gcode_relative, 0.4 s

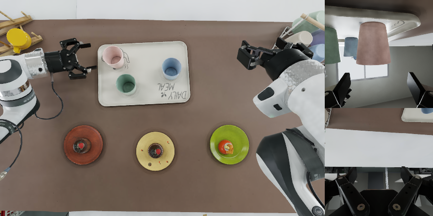R 674 -252 357, 74 8 -67, -9 100 2, 87. L 736 252 99, 28 -92 -29, 96 29 2, 87. Camera 443 -1 862, 12 -1 -99, 0 -100 1

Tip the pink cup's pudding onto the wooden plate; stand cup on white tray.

T1 G91 G1 X0.0 Y0.0 Z0.0 A0.0 B0.0 C0.0 S87.3
T2 G91 G1 X-2.7 Y11.7 Z47.2 A-0.1 B0.3 C0.4 S87.6
